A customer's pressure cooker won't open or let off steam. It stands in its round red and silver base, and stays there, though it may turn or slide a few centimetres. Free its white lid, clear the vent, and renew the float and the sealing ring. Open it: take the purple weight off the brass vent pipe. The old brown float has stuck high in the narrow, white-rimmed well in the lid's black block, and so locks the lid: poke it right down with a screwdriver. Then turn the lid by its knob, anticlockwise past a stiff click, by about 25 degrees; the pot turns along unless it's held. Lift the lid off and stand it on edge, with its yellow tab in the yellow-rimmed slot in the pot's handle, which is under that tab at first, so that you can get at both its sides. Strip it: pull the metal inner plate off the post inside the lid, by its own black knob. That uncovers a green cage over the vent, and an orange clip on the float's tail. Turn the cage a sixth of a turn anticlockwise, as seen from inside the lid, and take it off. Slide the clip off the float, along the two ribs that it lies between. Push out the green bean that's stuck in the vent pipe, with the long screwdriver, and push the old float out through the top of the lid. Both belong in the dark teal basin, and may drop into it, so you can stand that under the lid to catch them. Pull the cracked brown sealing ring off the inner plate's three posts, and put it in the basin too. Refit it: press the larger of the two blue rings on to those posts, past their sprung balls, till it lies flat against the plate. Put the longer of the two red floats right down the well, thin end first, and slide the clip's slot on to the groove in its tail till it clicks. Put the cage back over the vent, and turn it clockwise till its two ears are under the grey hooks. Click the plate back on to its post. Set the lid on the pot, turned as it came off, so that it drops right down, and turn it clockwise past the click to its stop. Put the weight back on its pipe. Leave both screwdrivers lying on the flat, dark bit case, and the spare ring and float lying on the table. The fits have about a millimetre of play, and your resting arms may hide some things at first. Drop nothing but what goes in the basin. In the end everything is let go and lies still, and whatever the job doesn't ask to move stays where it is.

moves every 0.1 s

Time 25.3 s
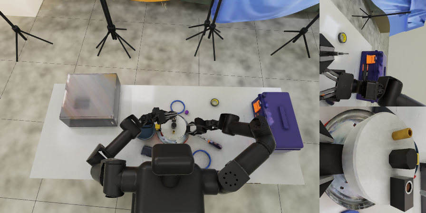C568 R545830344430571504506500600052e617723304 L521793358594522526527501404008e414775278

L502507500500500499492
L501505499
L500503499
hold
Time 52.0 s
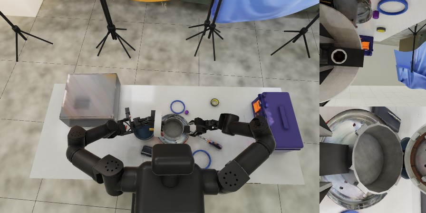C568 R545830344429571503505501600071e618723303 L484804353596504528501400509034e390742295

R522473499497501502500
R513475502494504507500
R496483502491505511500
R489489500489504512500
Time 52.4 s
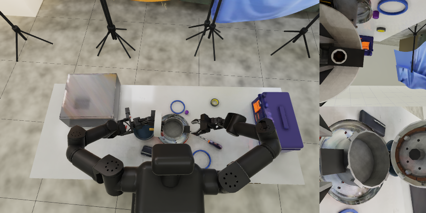C568 R547821343421561500510512599071e621722299 L484804353596504528501400509034e390742295

R488490501489504512500
R485490501489505512479
R483490500488505512479
R480490499488504513485
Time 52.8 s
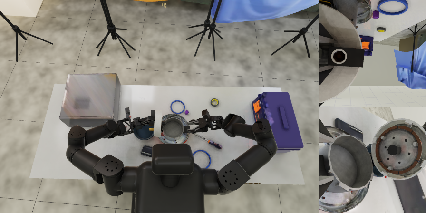C568 R541816344411545497513531594052e619726301 L484804353596504528501400509034e390742295

R477490500489505513500
R475490500489505512500
R473489500488504512500
R470488500488504512500e493517501
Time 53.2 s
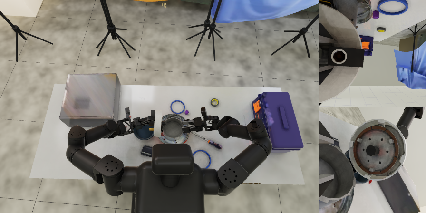C568 R530811345404527498512549587050e616731302 L484804353596504528501400509034e390742295

R468489499489504512500e492519500
R468489500489504512500
R470492499491503510500
R476493499493503508500
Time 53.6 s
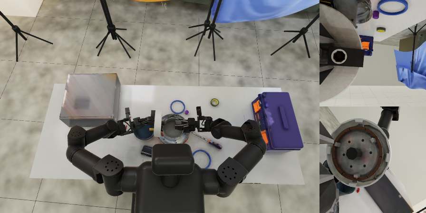C568 R519807345401513501509561579050e613737303 L484804353596504528501400509034e390742295

R487496498496501505500
R489496499497501504500
R488495501497502504500
R488496500497501504500
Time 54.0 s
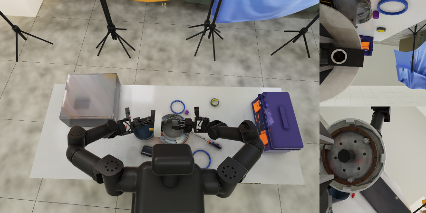C568 R514806345400505503506566575050e610740304 L484804353596504528501400509034e390742295

R489496500497501504500
R491497500497501503500
R493497500498500502500
R493497500498500502500
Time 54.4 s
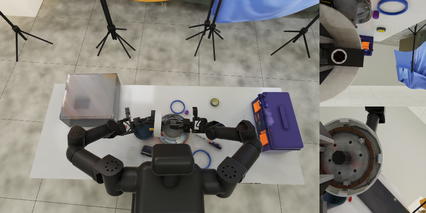C568 R510804346400502505504569572050e609741305 L484804353596504528501400508034e390742295

R492497500498501503500
R494498500
R497499500
hold
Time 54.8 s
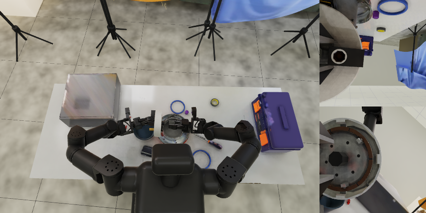C568 R508804345400500505503570571050e608742305 L484804353596504528501400508034e390742295

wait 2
R491499500497500501494
R484499501494500501494
R482498500495500500500
R486498500496500500500
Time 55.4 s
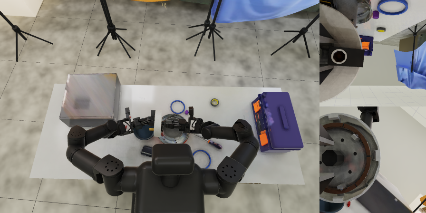C568 R503804346400499506503575566044e605743307 L484804353596504528501400508034e390742295

R491498499
R493499500
R493499500
R492499500
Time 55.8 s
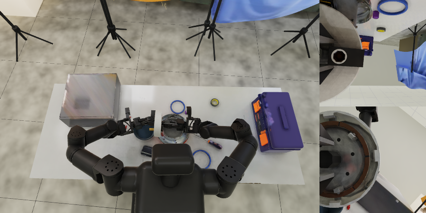C568 R500803346400499506503576566044e604744308 L484804353596504528501400508034e390742295

R492499500
R492500500
R494500500
R498500501500500500460
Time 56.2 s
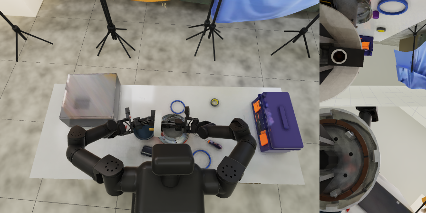C568 R497803346400499505503576565044e602744308 L484804353596504528501400508034e390742295

R500500501500500500460
R500500500500500500468
R500500500500500500473
R500500500500500500473
R500500500500500500473
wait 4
R507500500
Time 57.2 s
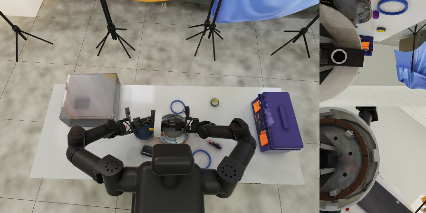C568 R498803346400499505503576565028e603744308 L484804353596504528501400508034e390742295

R514500499
R519500500
R519500500
R526498497501499496490
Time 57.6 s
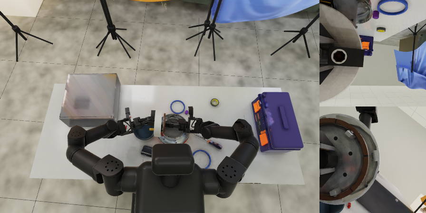C568 R505803346400500505503576565028e607742306 L484804353596504528501400508034e390742295

R533497495501499493490
R532495497501500493490
R531495493502499489490
R533496489502498485490e530473480
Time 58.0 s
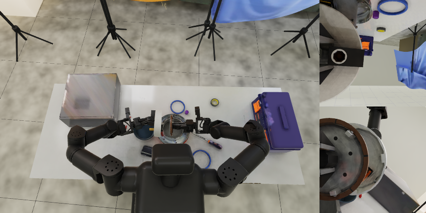C568 R518803342401515503513574566028e616733301 L484804353596504528501400508034e390742295

R525495494502499489490e522481482
R524493495502499489490
R528494491502498485490
R524495495502499489490
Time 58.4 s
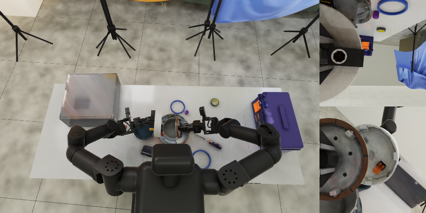C568 R528802339406533502525569568028e625724293 L484804353596504528501400508034e390742295

R523495492502499489490
R529497486503498484490
R523495492502499489490
R517497488502498490490
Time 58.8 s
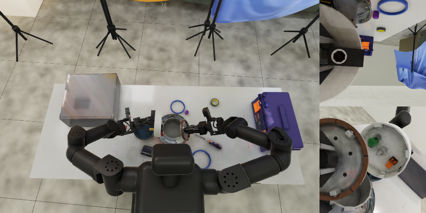C568 R538802334413550500536561570028e630718285 L484804353596504528501400508034e390742295

R522502478503497485490
R516500484502499489490
R509500482502499491490
R511506472503498487490
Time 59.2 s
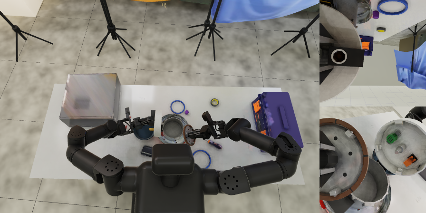C568 R545804325425566500545551573028e633715278 L484804353596504528501400508034e390742295

R510505473502498489490
R504506474502498490490
R503511470503498487490
R502510470501498489490
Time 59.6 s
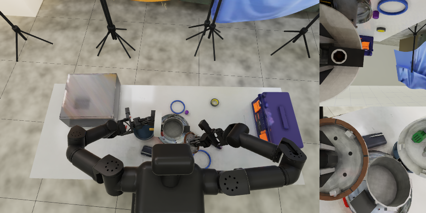C568 R547808314438579500552540576028e634715272 L484804353596504528501400508034e390742295

R497514473501498488490
R494521474502497486490
R491517474500496489490
R489520478499497489490e489513527
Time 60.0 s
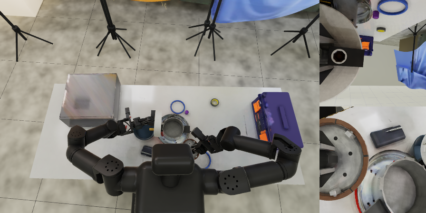C568 R546816306454589501556528578028e632717279 L484804353596504528501400508034e390742295

R485525481500497488490e482519538
R482525480500497489490
R483526483500497488490
R482528484500497488490
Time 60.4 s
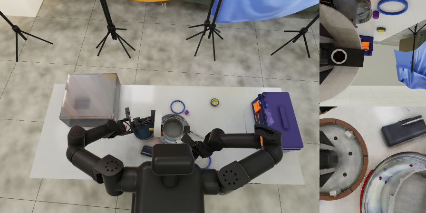C568 R539826300471596500558517579028e622725296 L484804353596504528501400508034e390742295

R481528484500497488490
R481529484500497488490
R481529485500497488490
R483526486500498489490
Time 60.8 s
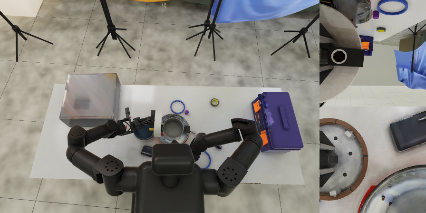C568 R532838294490599500558506581028e606736310 L484804353596504528501400508034e390742295

R489516491500498494490e477521507
R492514494500499496490e484518502
R494515496501500495490
R493514494500499496490
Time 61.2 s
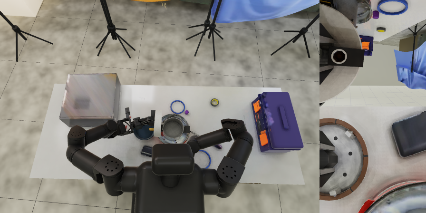C568 R529844292497600500557502582028e598743312 L484804353596504528501400508034e390742295

R495512495500499497490
R497508497
R499507498
R501508499
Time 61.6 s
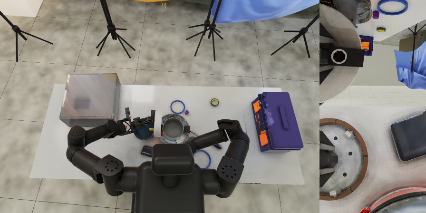C568 R527847291499600500557501582028e594746313 L484804353596504528501400508034e390742295

R501508499
R501508499
R501508499
R501506499
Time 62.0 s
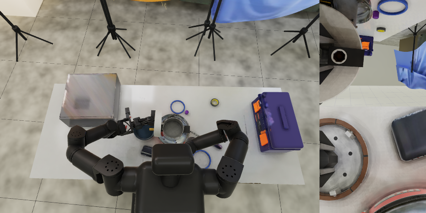C568 R527850291499600500557501582028e593748313 L484804353596504528501400508034e390742295

R501503498500500499517
R501501499500500499517
R501500499500500499514
hold
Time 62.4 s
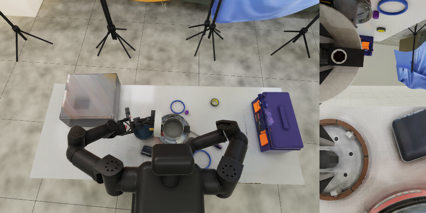C568 R527851291500600500557500582042e593748313 L484804353596504528501400508034e390742295

hold
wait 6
R499484501498501503500
R498467503497502505500
R494470510496505509500
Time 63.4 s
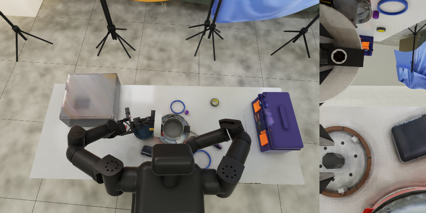C568 R528845290497600497558504581043e596745313 L484804353596504528501400508034e390742295

R490481513494507514500
R492487514494509515500
R492487515494509514500
R492486514493508514500
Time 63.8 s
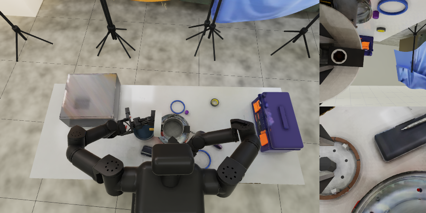C568 R523838295473595487563528572043e607739308 L484804353596504528501400508034e390742295

R492486515493509515500
R492486516494509514500e521496482
R493486515494509514500
R492485514493509515500
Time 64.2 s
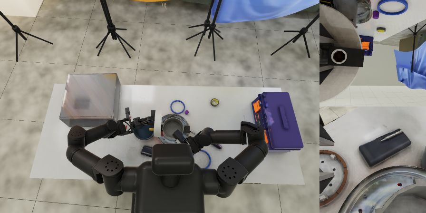C568 R519832300451585483563549561043e614736302 L484804353596504528501400508034e390742295

R493486514493509514500
R492485515494509514500
R492484515493509514500
R492483515493510514500
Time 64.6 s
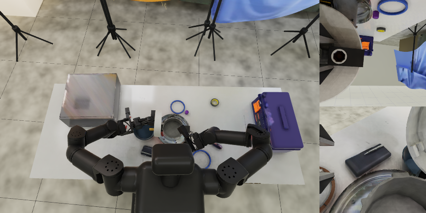C568 R515825305431570482557568547043e618736297 L484804353596504528501400508034e390742295

R492483516494510514500
R493484515493509514500
R493485517493508514500
R493485520493509514500
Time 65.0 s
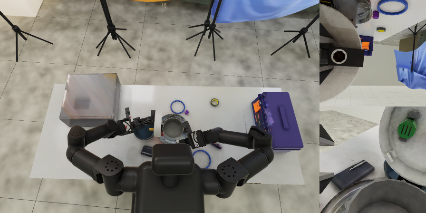C568 R511818311416552485545583533043e620736295 L484804353596504528501400508034e390742295

R493485520493509514500
R493487521493508514500
R493488522493508514500
R492487524493508514500
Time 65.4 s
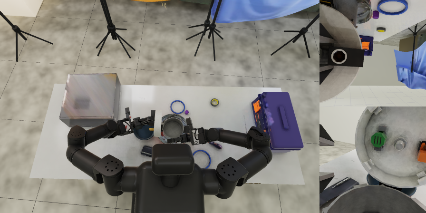C568 R508812320405531492529594518043e618739295 L484804353596504528501400508034e390742295

R492488524493508514500
R493489523493507513500e491515501
R494492519494505511500e492514500
R495493516496505509500
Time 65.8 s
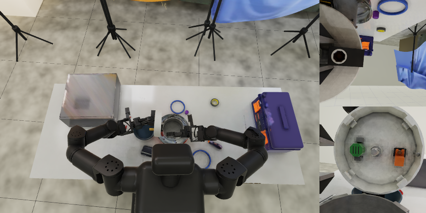C568 R506807328401513499513599508043e615744295 L484804353596504528501400508034e390742295

R497496509498503505500
R498496507498502504500
R497495509497502505500
R497495508498502505500
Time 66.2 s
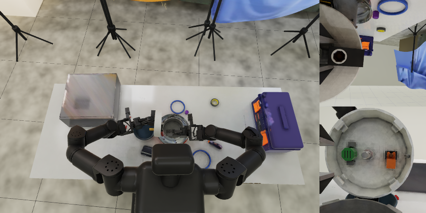C568 R505806331400507501507600504043e614746296 L484804353596504528501400508034e390742295

R498496507498502504500
R498496507498502504500
R497496507498502504500
R497496506498502504500
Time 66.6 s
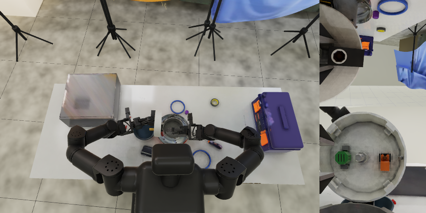C568 R504804334400500505500600501043e612747297 L484804353596504528501400508034e390742295

R499498504
hold
hold
R499498500
R499498500
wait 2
R489498501501500500494
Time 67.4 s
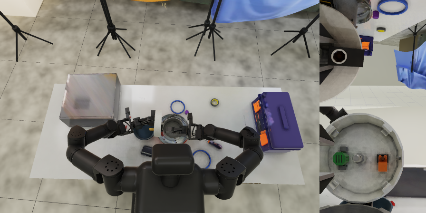C568 R503804335400499505499600501042e611748297 L484804353596504528501400508034e390742295

R481498501501500500494
R481497500
R485498500
R487499500
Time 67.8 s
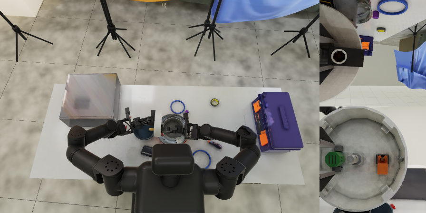C568 R497804335400499505499600501038e608750299 L484804353596504528501400508034e390742295

R488499500
R494500500
R495500501
R494500501
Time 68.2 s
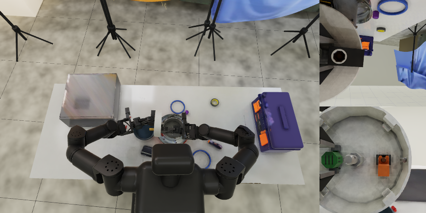C568 R493803335400499505499600501038e607751300 L484804353596504528501400508034e390742295

R493500501
R493500501
R493500502
R496500502500500500462
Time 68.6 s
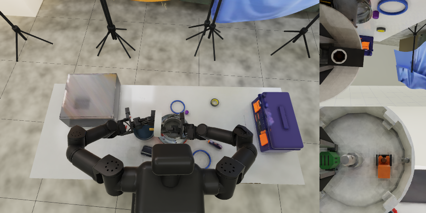C568 R490803335400499505499600501032e605752300 L484804353596504528501400508034e390742295

R499500501501500500462
R501500501501500500473
R500500501500500500473
R500500501500500500473
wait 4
R500500500508501500490
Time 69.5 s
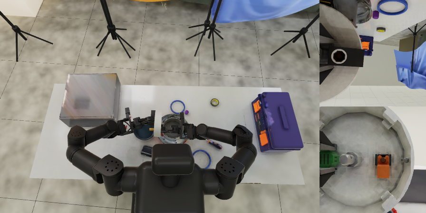C568 R490803336400499505499600504027e605752300 L484804353596504528502400508034e390742295

R500500500515501500490
R501499500516501500490
R501499500517500500490
R501499500517500500490
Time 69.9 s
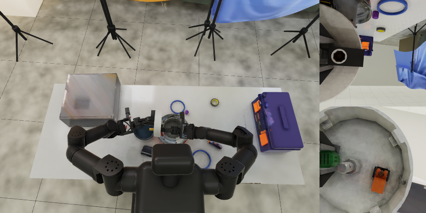C568 R490803336400499505500596528027e605752299 L484804353596504528502400508034e390742295

R500500500517501500490
R500500500517501500490
R501500500516501500490
R501499500517501499490
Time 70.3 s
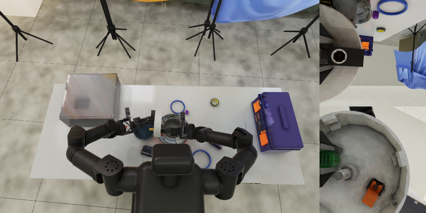C568 R490803336400499505502585552027e606754298 L484804353596504528502400508034e390742295

R501499500517501499490
R501500500517500500490e500507492
R501500500517500500490e500508492
R501500501517501500490
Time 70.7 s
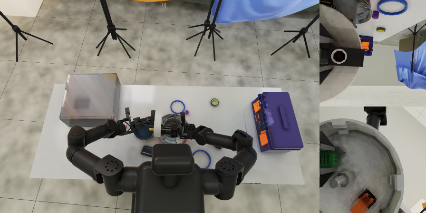C568 R490803336400499505503569572027e606756296 L484804353596504528502400508034e390742295

R500500501517501500490
R500500501516501500490
R500500500516501500490
R500500500510500500490
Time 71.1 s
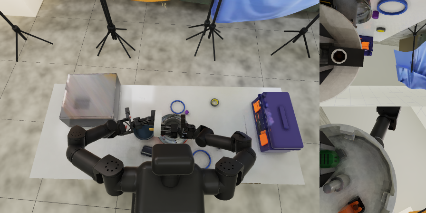C568 R490803336400499505504551586027e605757295 L484804353596504528502400508034e390742295

hold
hold
hold
R509499500
R518500500
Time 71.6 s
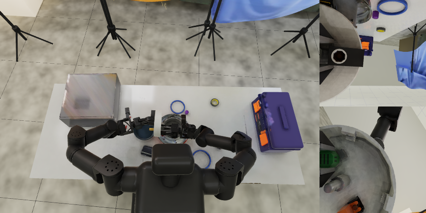C568 R492803336400499505503549587027e606756294 L484804353596504528502400508034e390742295

R529501499
R534502497500501498490
R536504496499501497490
R533508489500499492490
